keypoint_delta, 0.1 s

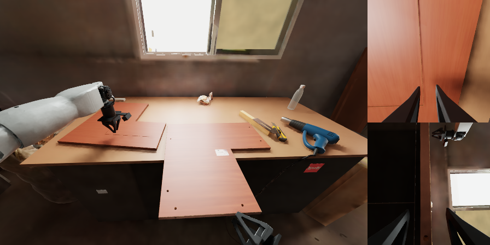R 173 466 156, -62 -1 78, 1 -100 0, 53. L -374 414 548, 0 100 -2, -9 -2 -100, 23. Base. Camera 477, 0 55 83, 100 -1 0

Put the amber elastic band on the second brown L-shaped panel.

R522501485500506499500497500 L493458481501502500502500509 B500500500
